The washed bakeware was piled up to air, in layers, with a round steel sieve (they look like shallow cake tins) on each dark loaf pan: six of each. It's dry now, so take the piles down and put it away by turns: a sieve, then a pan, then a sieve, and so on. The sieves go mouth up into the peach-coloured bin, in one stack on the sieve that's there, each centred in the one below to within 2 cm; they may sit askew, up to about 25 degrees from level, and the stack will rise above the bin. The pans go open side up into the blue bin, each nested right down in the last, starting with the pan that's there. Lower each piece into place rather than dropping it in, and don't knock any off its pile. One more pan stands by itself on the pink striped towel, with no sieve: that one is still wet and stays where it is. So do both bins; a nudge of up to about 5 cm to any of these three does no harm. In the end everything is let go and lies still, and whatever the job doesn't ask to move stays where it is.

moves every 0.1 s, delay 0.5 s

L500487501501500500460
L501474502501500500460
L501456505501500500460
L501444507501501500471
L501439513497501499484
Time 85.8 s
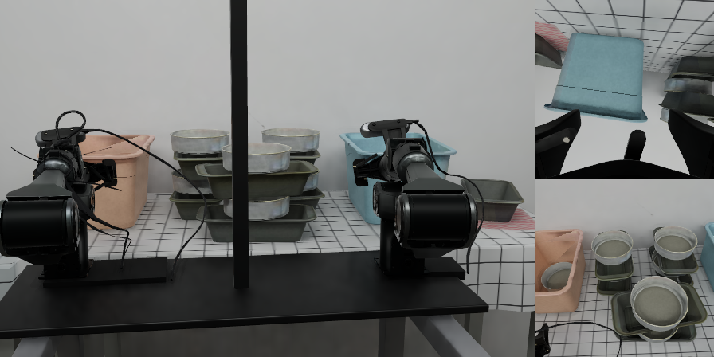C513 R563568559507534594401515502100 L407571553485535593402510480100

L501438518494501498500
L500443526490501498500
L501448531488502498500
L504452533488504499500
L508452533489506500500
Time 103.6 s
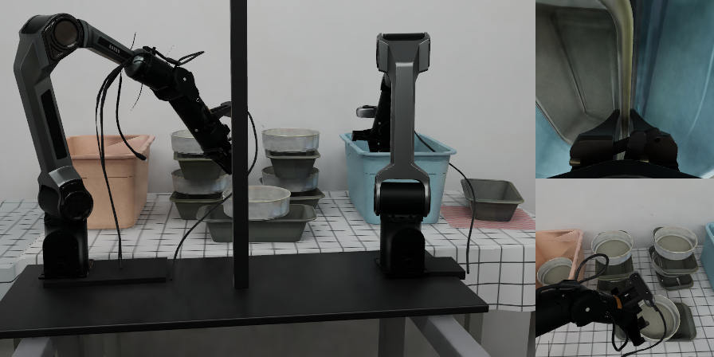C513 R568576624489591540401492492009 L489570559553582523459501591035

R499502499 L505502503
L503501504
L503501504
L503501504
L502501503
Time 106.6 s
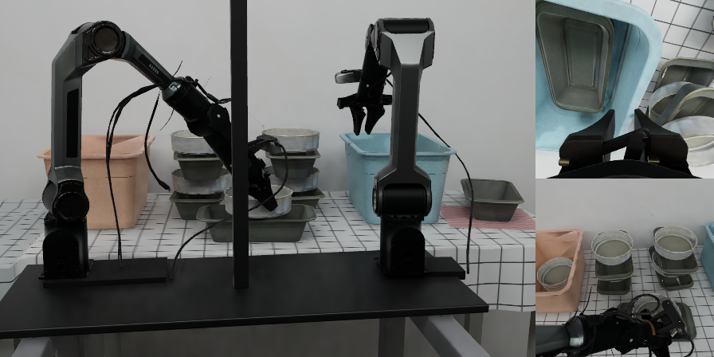C513 R555554605491592538405504468021 L505584553556581519466502594005

R464519474503477494509 L451452534509505512495
R463520473504477495500 L448457535505502511495
R463520473504477496500 L445464536501499508495
R464520473505477497500 L444467536499496506495
R464521473505477498500 L444472535496494503495
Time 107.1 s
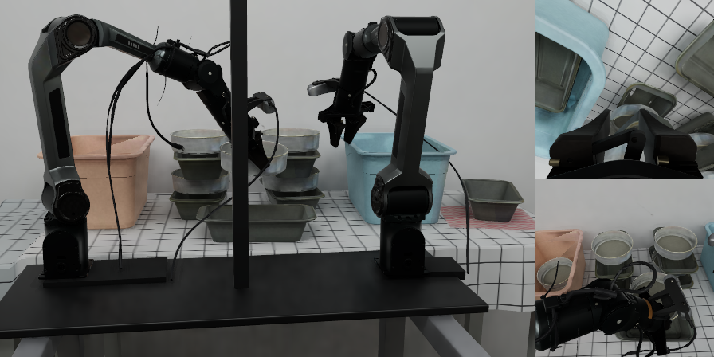C513 R540559591489593536420513441041 L498560559551583524477486596005

R464522473505477499500 L444474535496493501495
R464522473505476499500 L443480535495492497495
R463522472505476500500 L443485535495491495495
R463522471506476500500 L443492535496489493495
R463522471506477501500 L443495535498487491495
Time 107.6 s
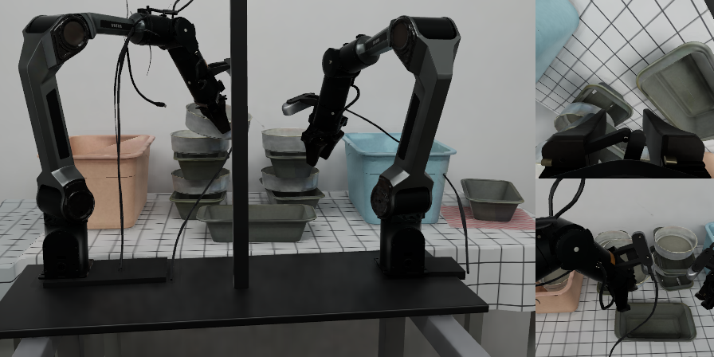C513 R526567578481592535442519420041 L475546575540588526476482595005

R465522471506478502500 L442500534499484489495
R465522471505478502500 L442504533500483488495
R468522472504479501500 L445511530498482488495
R470521474504481501500 L447516528497482488495
R475520476504483501500 L453517523496483489495
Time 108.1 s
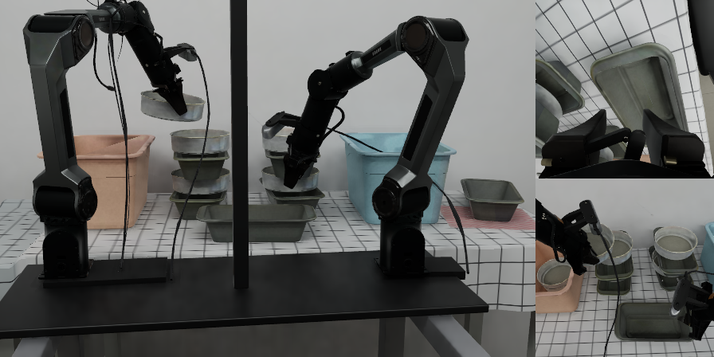C513 R513575566471590532467522408041 L453540589541587528461489591005

R477518478503485501500 L459516520497484489495
R485513485502489500500 L467514515497487490495
R493509492501493499500 L472512513498489490495
R497506496501496499500 L483507507499493493495
R499506496 L492503503500496496495
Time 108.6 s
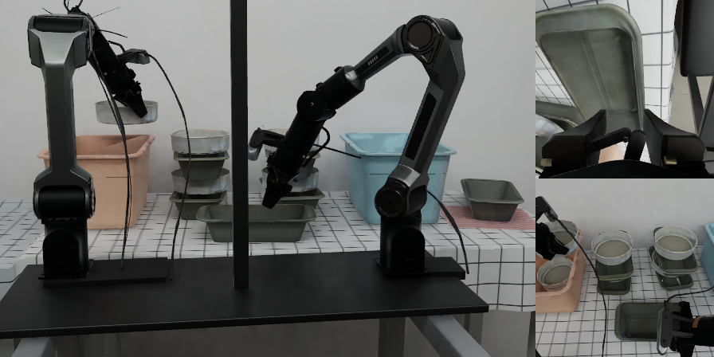C513 R500583554458587528493528404041 L427544602546580539436500577005

R499506496
R499506496
R500505497
R500503498
hold
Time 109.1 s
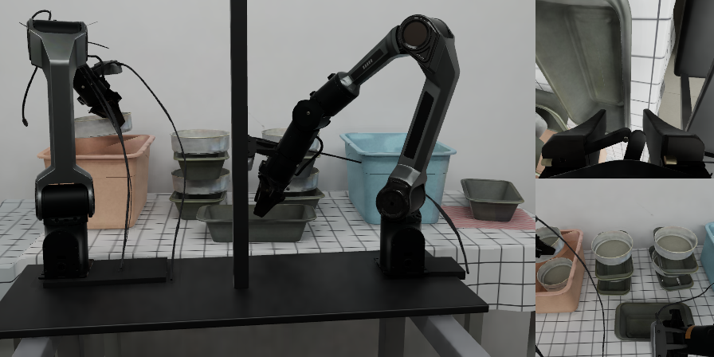C513 R497585551455586526501530405041 L416549607548577543426509567005

hold
hold
hold
hold
hold
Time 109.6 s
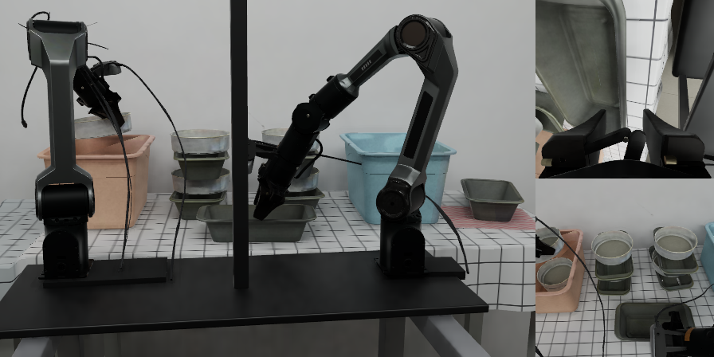C513 R497587550456586525503530405041 L416549607548576543426509566005

hold
R498507502499501498500 L500510499496501499495
R497515504498501497500 L500522499493501498495
R496518506498501497500 L499536499490501497495
R494516508499500498500 L499545498488501496495
R494511508500500499486 L499545499489501495495
R494508508500500500486 L499542501491501496495
R495502507501501501466 L499535502494501497495
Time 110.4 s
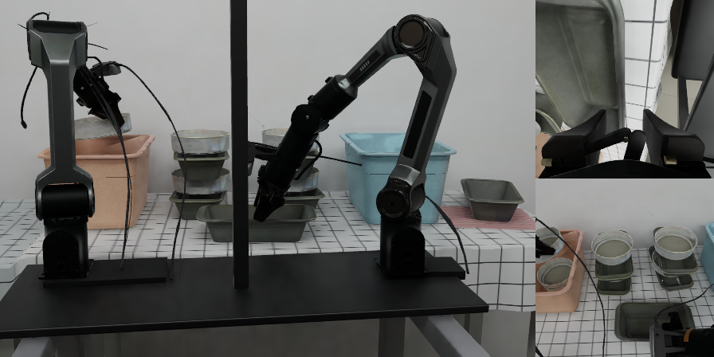C513 R497588550457587525503529404041 L416550607549576543426510566005

R497499506501501501472 L499531502496500497495
R499498504500502501488 L499520501
R499499503500501500491 L499511500
R499499503500501500491 L500505500
R499498503500501500491 L501503499
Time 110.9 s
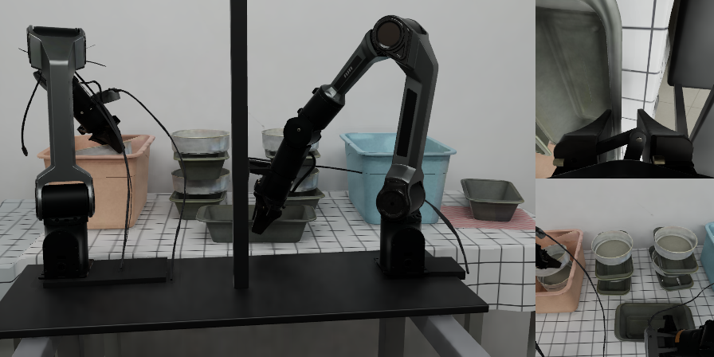C513 R496596551460589523505527404012 L416567606554578531428524565005

R499490503 L501503499
R499482503501501500491 L501503499
R501468502503501500491 L501507499
R501455502505501500491 L500510500
R500439506510499500491 L498511502
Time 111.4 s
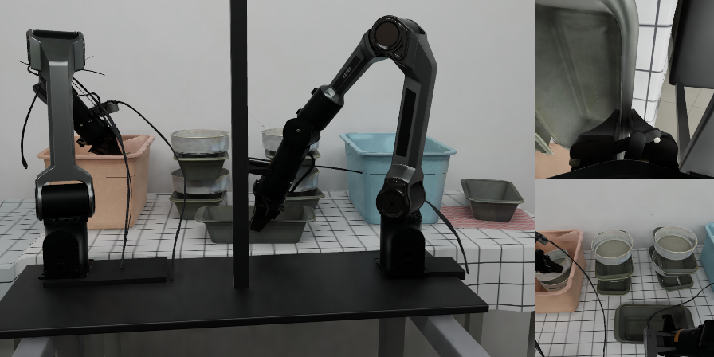C513 R495595552460589523505527404010 L415572607554578531427525564005

R501430508513498500491 L496511504501500501495
R507426514515499499491 L495508506
R511427519515501498491 L494507508503500502495
R516430527513507497491 L498505505507501506495
R519433532510512498491 L501503502511501510495
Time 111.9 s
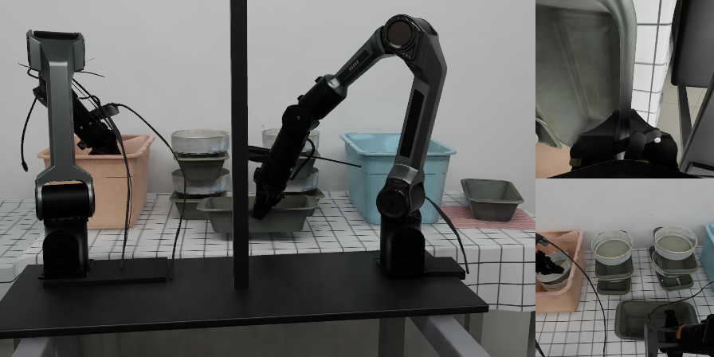C513 R496587553463589526503529404009 L415574607555578530428526564005

R521442536507517500491 L501504501512500512495
R523449539505521502491 L501503502513500512495
R522458539504523503491 L501503503510500510495
R521465538503524504491 L501503503508500508495
R520470537502524505491 L501502503506501506495
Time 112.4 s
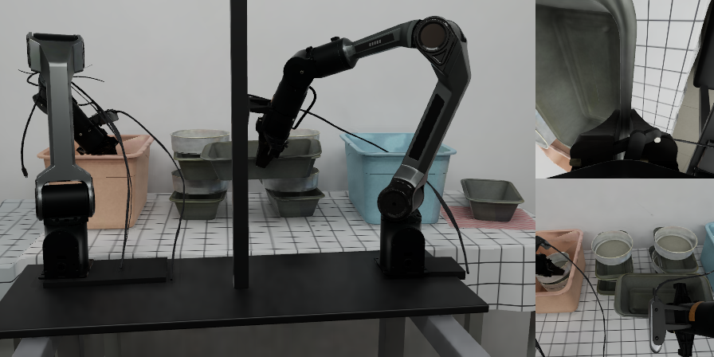C513 R498561560467585541501544410009 L414578608553578532427522565005

R519473537502523506491 L502502502506501505495
R519475536503523506491 L504501499505500503495
R519476535503523507491 L507500496504500503495
R519477534504523508491 L505501497502500501495
R519478534504523508491 L502503498500500500495
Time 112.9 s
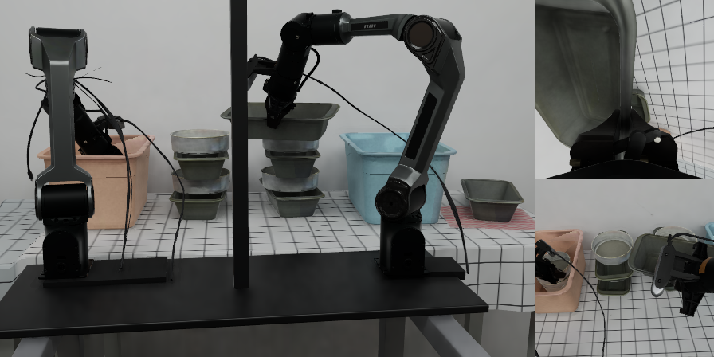C513 R505543577480582554470547417009 L414582608541581542426504567005

R519479534505522509491 L501501499
R519479533506522509491
R519480533507522510491 L502501499
R519480532507521510491 L502501499
R519480532507521511491 L501501499
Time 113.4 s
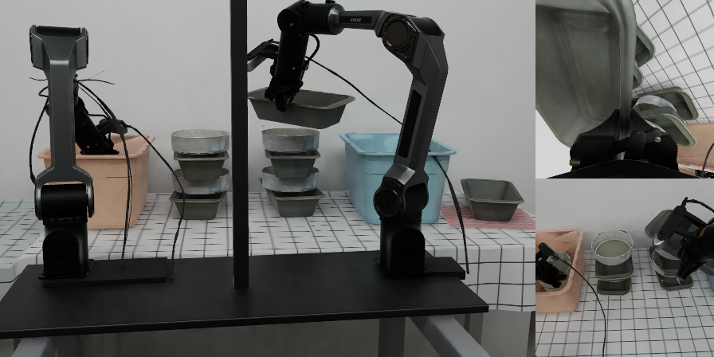C513 R510537591490580559443544431009 L414583607538580546425498566005

R518479531508520512491
R517479530509519512491
R516479528509518512491
R514479526510516512491
R512479524510514511492
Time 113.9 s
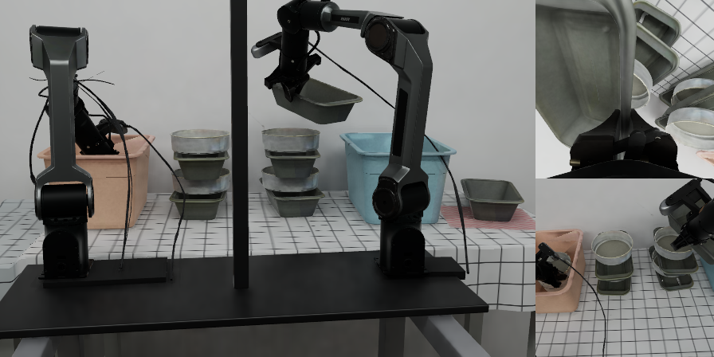C513 R515533605499577564419537455009 L414583607538580546425498566005

R511480521509512510491
R510481519509510509492
R507483512507505505491
R504484507506502503491
R502485504505500501492
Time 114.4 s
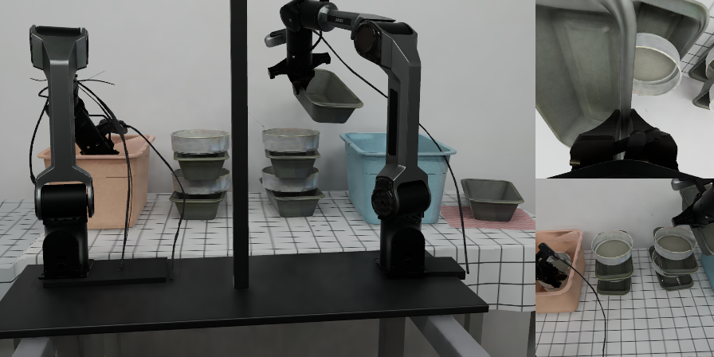C513 R520529616505573568405524482009 L414583607538580546425498566005

R502486503505499500492
R502486502505499500491
R502487502505499500492
R503488501504499500491
R503490500
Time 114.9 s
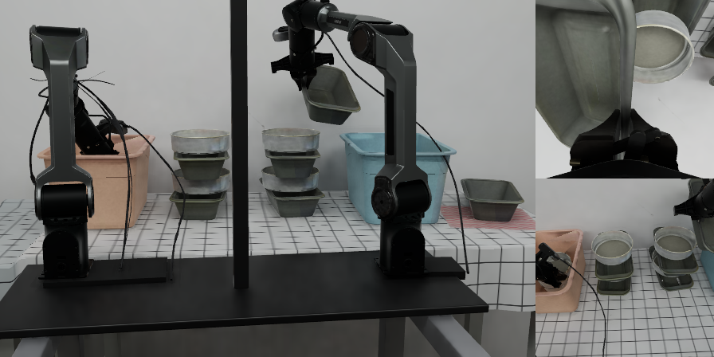C513 R522527622507571570401515494009 L414583607538580546425498566005

R502492499
R501495499
R500497500
hold
hold
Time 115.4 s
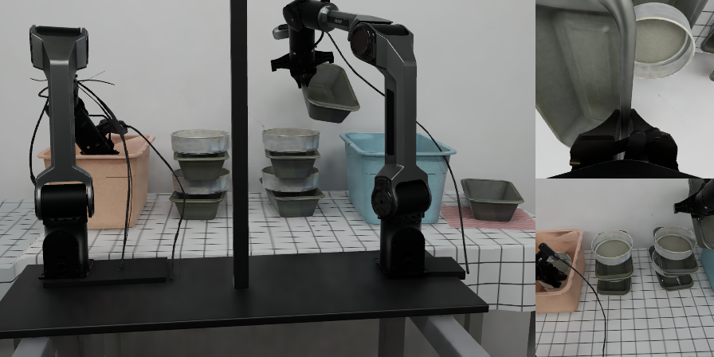C513 R522526623506569572401515494009 L414583607539580545425499566005

hold
hold
R512510496495502499492 L500500500500500501515
R523520492490503497492 L500500500500500501515
R539527488486505497492 L499491497500500500510
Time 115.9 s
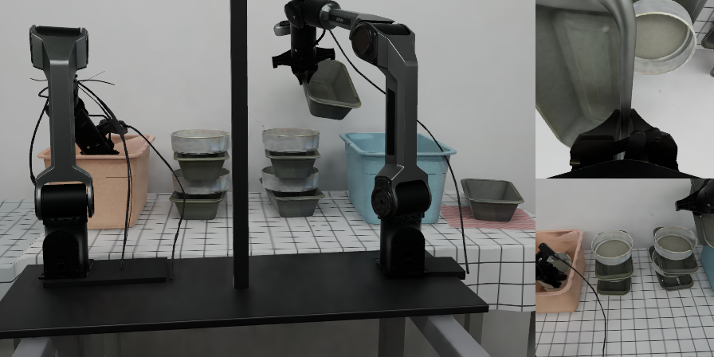C513 R522524622506568573401515494009 L414583607539580545425499566005

R549533485483507497492 L497481496
R556536485482507499492 L496466494
R559536486482507500491 L494454494
R556541491483504501492 L502444496499500501500
R552545495484501501492 L510439498498501501500
R540550500485498503491 L526443502497501501516
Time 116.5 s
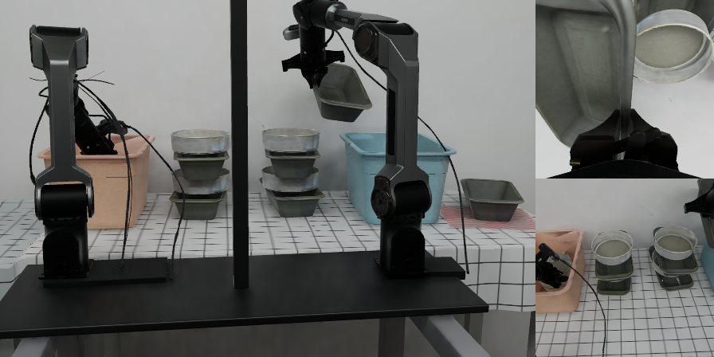C513 R531528622510572568402518496009 L415583606539581544426499567019

R529553505486495505491 L541449504497501500516
R517555507488494507492 L554461507498500499508
R511553506490494508492 L560470508
R506549504493497510491 L564480508501499498500
R504546502494499512492 L565486509503499497500
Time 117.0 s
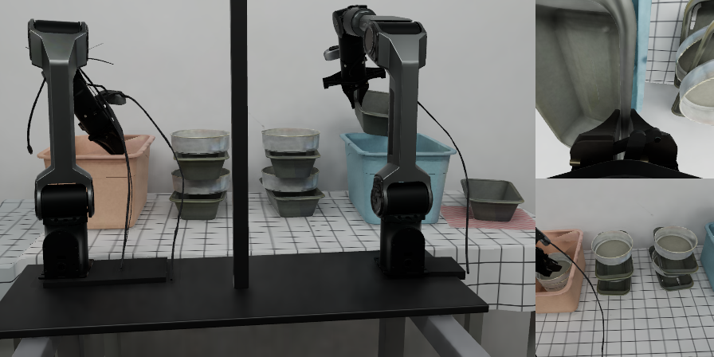C513 R556540620516584552402519500009 L416564605539582542426500568023

R502542500495501513492 L564493511505499496500
R501539499496501513491 L564496511506499496500
R499535498497501512491 L559498511507499496500
R499532498498501511492 L555499510507500496500
R498530498498501510491 L548500509507500497500
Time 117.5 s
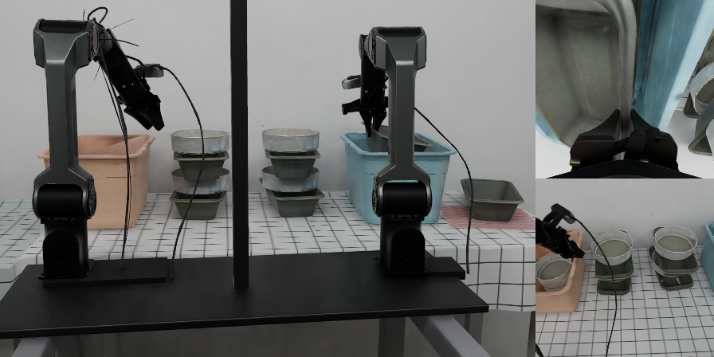C513 R565558623507591541401511492009 L440551607542583538429504570035

R498528498498501509492 L543501508507500497500
R497526498498501508492 L527498508506499498500
R497524497498501507491 L513496507504499498500
R498513499499501505492 L504494507504499498500
R500505499500501503491 L502493507504499498500
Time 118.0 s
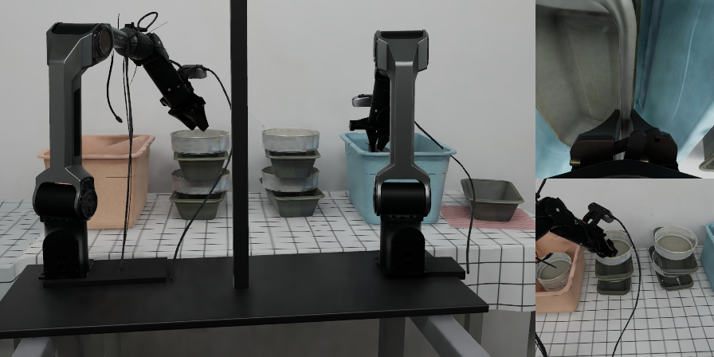C513 R568570623495592539400498492009 L465552610546579540431503572035

R499505498 L502494507503499499500
R498505498 L502494506503499498500
R498505498499501502492 L502495505503499499500
R498505498 L501497503
R498505498499501503491 L501498501
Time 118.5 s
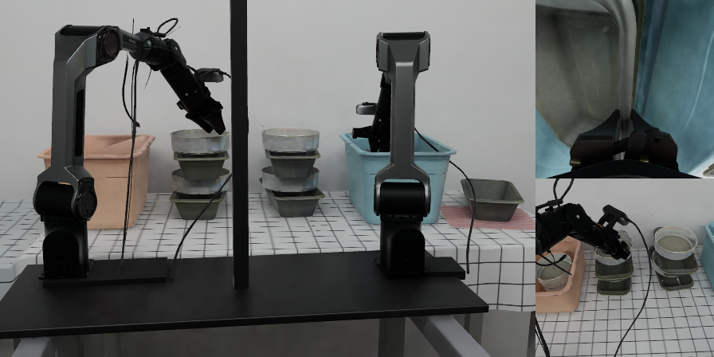C513 R568574624490591540401493491009 L473553610547578542431502573035

R498505498499501503492
R498505498
R498505498
R499505498
R499504498
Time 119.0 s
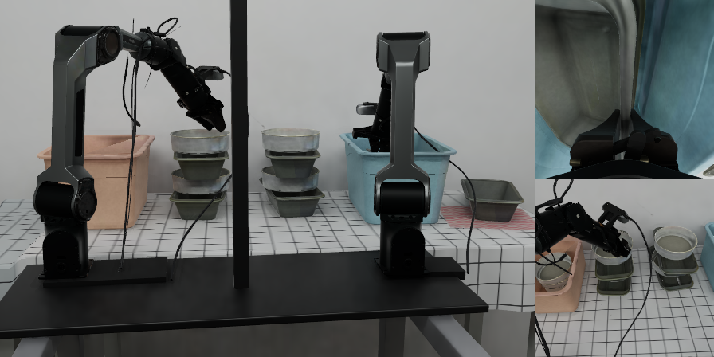C513 R568574624490591540401493491009 L473552612547576545431501572035

R500503499
R500503499
R500502499
R500502499
R500502499
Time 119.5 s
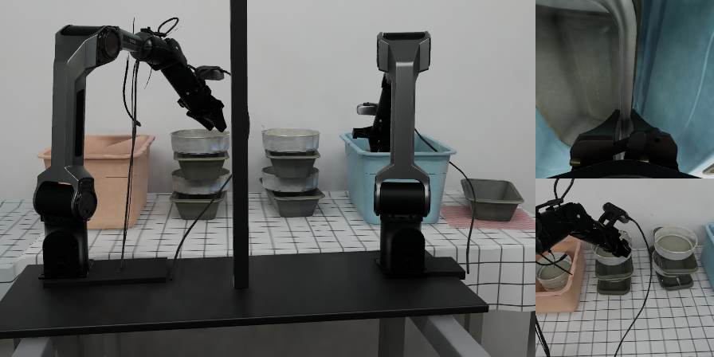C513 R568575623488591541401491491009 L473552612547576545431500572035

R500502499
R500502499
R500502499
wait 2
R500501499499500500514 L502508502498500501500
R500501499499500500513 L503516503496500503500
R500501499499500500510 L504522504496500504500
R500498500 L503526503495500504500
R501489498 L503523502496500503485
R502481496 L502518502497500502485
R501467494 L501512501499500501472
R501455494502499498500 L501508501499500501478
R489447494503498495520 L500507500499500501493
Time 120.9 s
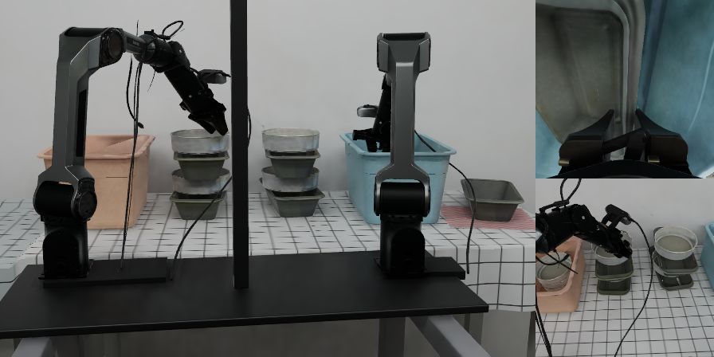C513 R568576623488591540401491492022 L474557613545579543431500572035

R476445495504497494520 L500508499
R460450496505496493509 L500508499
R449455498506496493500 L500508499
R443462500508496493500 L500499498
R441466501509497495500 L499490498499500501496
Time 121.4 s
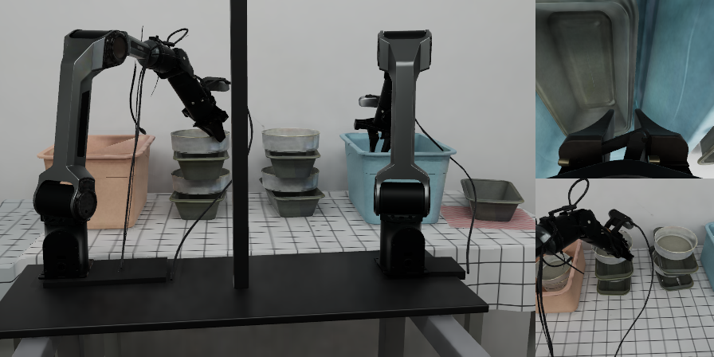C513 R569567621488591539401491492027 L475559614544579542430500572004

R439470502511497497500 L495475498500500502496
R439472503512497499500 L492462498502500503496
R437474505514497501500 L474456499503499503496
R436476507515498502500 L456455499504498502496
R435479507515498505500 L440463499503497501496
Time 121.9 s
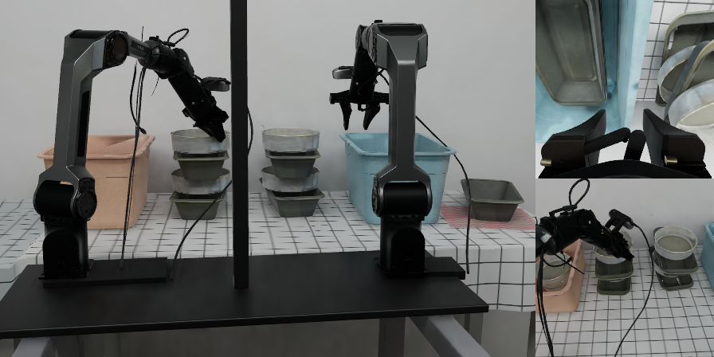C513 R552551620495589544401500487041 L475559614543580542430500572004

R434482507515498506500 L432471500502497501496
R432489508514498508500 L431482498500496499496
R431495508513499510500 L432491495499496498496
R432502509511500512500 L435498494497495496496
R434507509510500513500 L438500494496494495496
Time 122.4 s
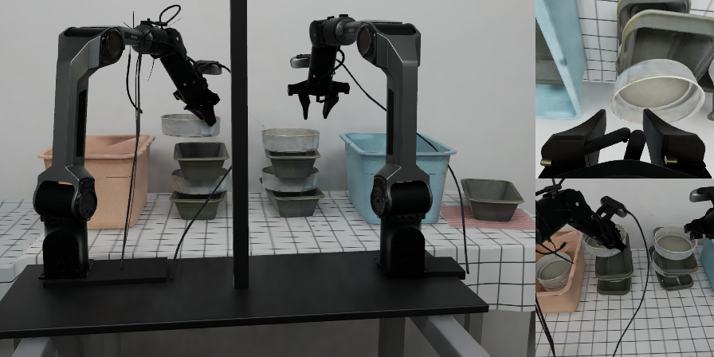C513 R524544620493582557401503484041 L464547613539581543429497570004

R439515509508500514500 L445502494496493493496
R442521509506500514500 L451504494496493492496
R451526508504500512500 L460504494496494491496
R458531506502500510500 L466504495496495491496
R466530504502499508500 L480502496497497494496
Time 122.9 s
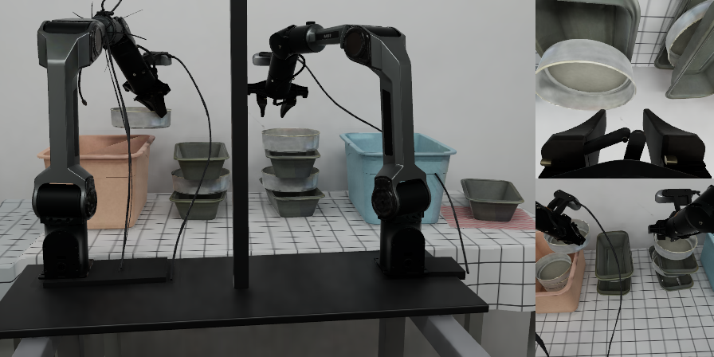C513 R498545621484572567401492485041 L435545612537582543422502563004

R471528504502499507500 L492500497499499496496
R479516501502498504500 L500498497
R486506499502498502500 L502497497
R490498497502497501500 L502497498
R491496497501497501500 L501496498
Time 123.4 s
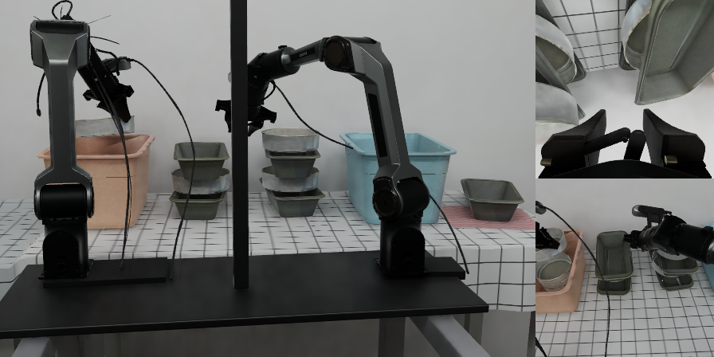C513 R482556625476567571403478488041 L418547611540581543416512554004

R492497497501497500500 L501497498
R492497497501497500500 L500497498
R493497497 L500498499
R495497498 L500498499
R497498499
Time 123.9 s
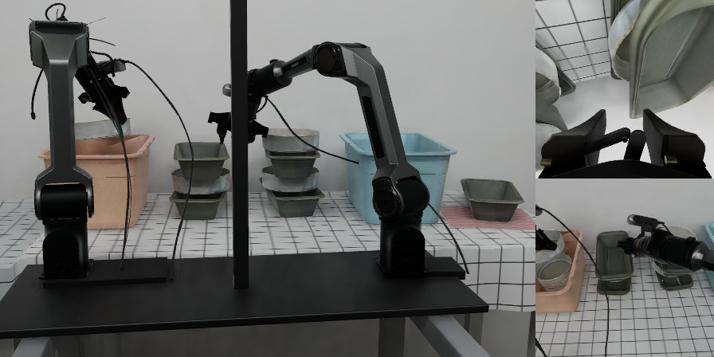C513 R478562626474565571404474489041 L417548610541581543417515553004

R499498500
hold
hold
hold
R498505503498500500500 L499511500499500497496
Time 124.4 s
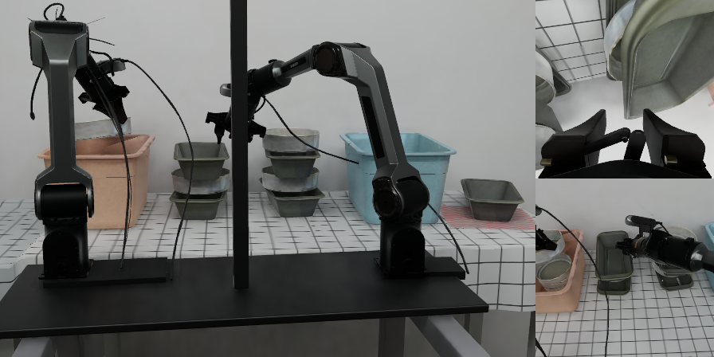C513 R476562625473565571404474487041 L417548610542580543417515554004

R496511505497499500500 L497522500497500494496
R495518506496499499500 L496531502497500492496
R495524507495499499500 L495536504497499492496
R497521507496500499485 L496536505498499494496
R499517507497500500485 L497532505498499496496
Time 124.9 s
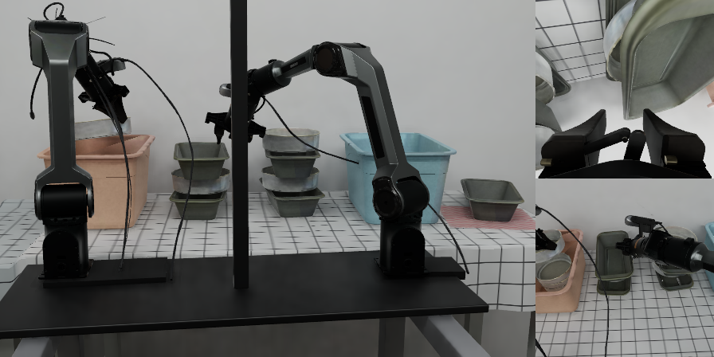C513 R476562625472565571404474486041 L417548609543580542417516554004

R501509505499500500466 L498521505
R502504504499501500473 L498511504
R503502504500501500488 L498505503
R504503503500501499491 L499504503
R504503503500501499491 L499504503
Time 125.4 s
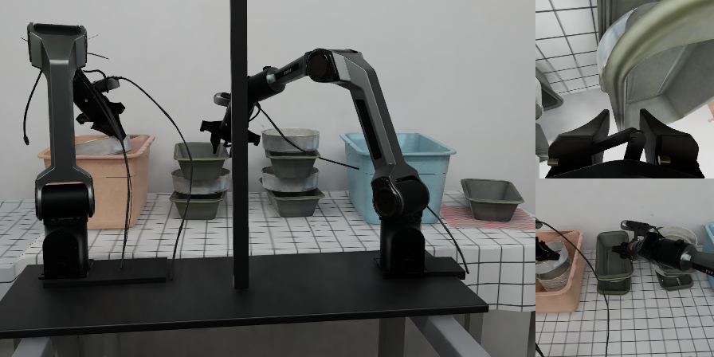C513 R472569626471569566405474486027 L416560609551577539419526553004

R504503503500501499491 L499505503
R504503503 L499504502
R504503502 L499502501
R504502502
R503502502
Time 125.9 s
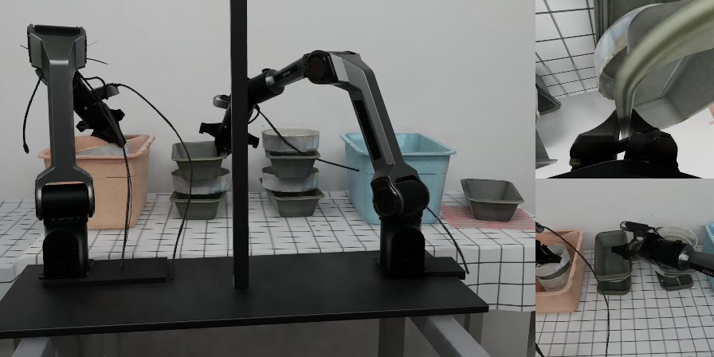C513 R472570626470569566405473486009 L416562609551576539419527553004

R503494501 L500504501
R502485501500500500491 L499508501
R502472499500500501491 L498511502
R500458498499500503491 L496512502
R502441495500499504491 L495511503500500501496
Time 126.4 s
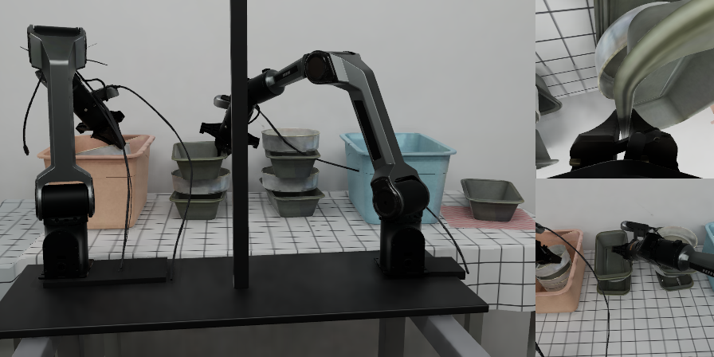C513 R472570627471569566405472486009 L416563610551577539419527552004

R505426492502497505491 L493509503501500502496
R519423491503496505491 L497506501505501508496
R531427491502496504491 L500504500509501513496
R545439492501498502491 L500504500511501515496
R552449493 L500504499511501515496
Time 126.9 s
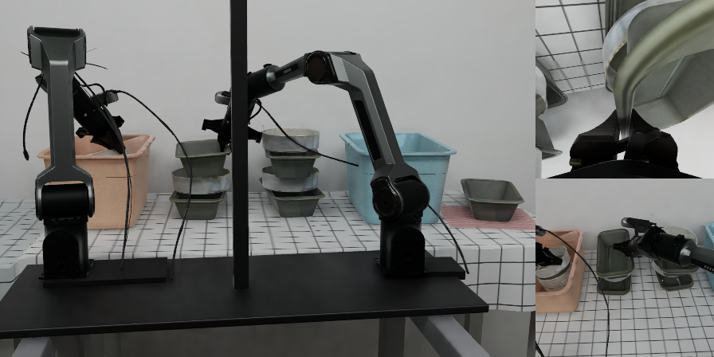C513 R474566627473572565404477486009 L415566611551577539419527552004

R556458493501500502491 L501504500509501512496
R558465493501500502491 L501503501507500509496
R559473493501501501491 L501503501505500507496
R559478493502502501491 L501503500505501506496
R558481493502503501491 L505502497504501504496
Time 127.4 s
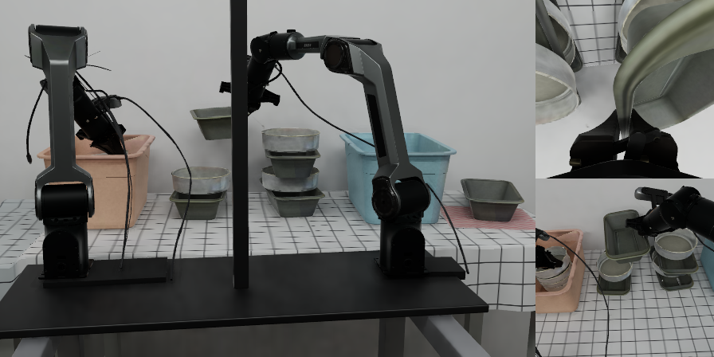C513 R487544627472572564404477483009 L414569611542578545417514554004

R558483493503503501491 L509500494503500503496
R556485494503503501491 L507502495
R554486494503504500491 L504504496499500501496
R548488495504503500491 L503503497
R543489495504503499491 L503502497
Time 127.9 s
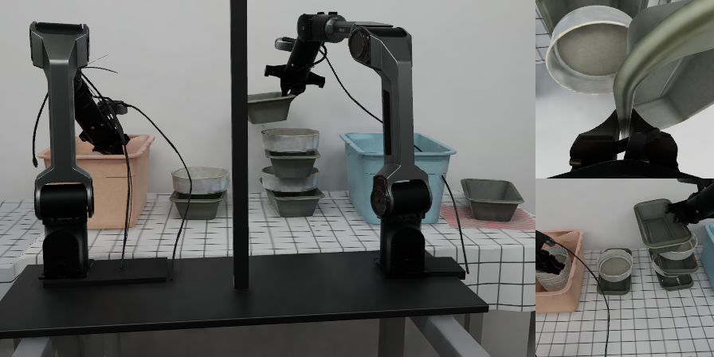C513 R517535628477573564403481487009 L415573611534579551416501554004

R535489495504502499491 L503502497
R530488496504502500491 L503502497
R515487497504501501491 L503502497
R503487497504500502491 L503502497
R494487497504500503491 L503502497
